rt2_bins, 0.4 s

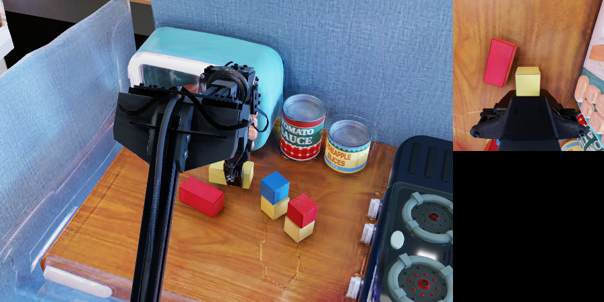R 408 71 39, -4 0 -100, 99 17 -4, 28. Camera -166 -163 672, 66 29 -69, 40 -92 0

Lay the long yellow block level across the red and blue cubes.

0 117 96 173 128 127 71 255
